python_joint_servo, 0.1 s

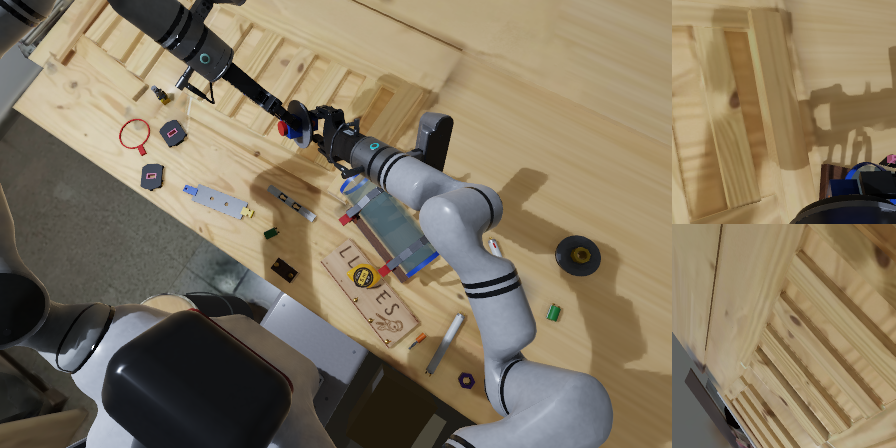R joints 65 93 -116 -72 -82 -47 263, 422 133 214, 19 84 -50, -60 -30 -74, 40. L joints -62 -46 132 66 47 77 -187, 402 181 234, 12 -52 -84, -20 -85 50, 32. Camera 228 -95 763, 11 19 -97, 54 -84 -10
right.servo_j([1.142, 1.623, -2.023, -1.260, -1.435, -0.817, 4.597])
right.gripper.move(0.040)
left.servo_j([-1.087, -0.806, 2.310, 1.160, 0.827, 1.346, -3.269])
left.gripper.move(0.032)

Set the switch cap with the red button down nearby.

right.servo_j([1.151, 1.639, -2.027, -1.245, -1.438, -0.810, 4.592])
right.gripper.move(0.041)
left.gripper.move(0.000)
